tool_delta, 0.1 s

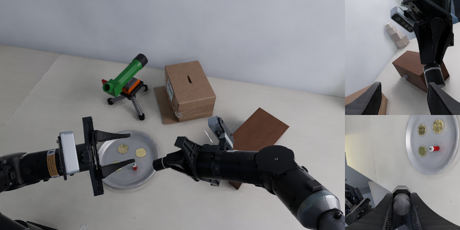R 3 478 231, -78 54 32, 52 84 -17, 18. L -101 447 245, 96 9 27, 19 50 -84, 48. Camera 688, 0 80 60, 100 0 0

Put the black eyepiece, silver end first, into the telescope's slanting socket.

R507476495510499506493 L499505500498501498501
